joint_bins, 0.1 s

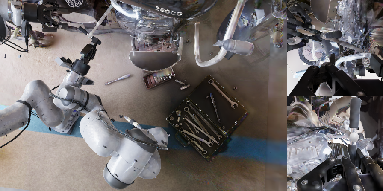R joints 42 -14 33 -144 -96 95 -135, 358 118 443, 98 -13 17, -17 -3 98, 19. L joints -34 -66 45 -143 -18 120 68, 386 254 510, 40 -81 -43, 90 44 0, 68. Camera 76 -234 1447, 13 5 -99, 38 -93 0

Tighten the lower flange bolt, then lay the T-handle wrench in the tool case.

128 128 128 128 128 128 128 0 128 128 128 128 128 128 128 196
